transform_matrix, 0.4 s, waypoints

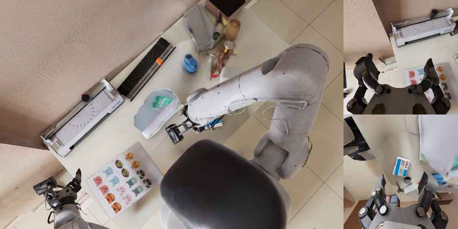R 268 -171 197, 5 8 -100, 98 -21 3, 92. L 460 338 186, 79 -22 -58, -27 -96 1, 121. Camera 187 18 1236, 15 -14 -98, -70 -72 0
right matrix: 0.209 0.977 0.046 0.268 0.974 -0.212 0.083 -0.171 0.091 0.027 -0.996 0.197; gripper: 0.092
left matrix: 0.558 -0.267 0.786 0.460 -0.146 -0.964 -0.224 0.338 0.817 0.011 -0.576 0.186; gripper: 0.121

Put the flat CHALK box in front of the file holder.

right matrix: 0.306 0.951 0.045 0.254 0.945 -0.309 0.111 -0.213 0.120 0.008 -0.993 0.157; gripper: 0.102
